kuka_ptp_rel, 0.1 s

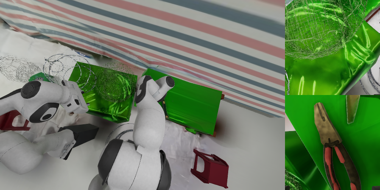R joints -9 34 8 -109 25 134 50, 610 -238 91, -7 38 -92, -45 -84 -31, 78. L joints -13 -26 -9 -158 -12 140 71, 366 119 268, 12 -11 -99, -63 -77 1, 77. Camera 384 -265 900, 20 7 -98, 36 -93 0

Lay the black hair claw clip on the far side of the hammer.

R: PTP_REL {A1 0.87, A2 -1.32, A3 -1.14, A4 -2.44, A5 -2.66, A6 2.10, A7 -0.38}
R: GRIP(78.0)
L: PTP_REL {A1 -0.05, A2 0.02, A3 0.05, A4 0.06, A5 -0.09, A6 -0.11, A7 0.01}
L: GRIP(77.7)
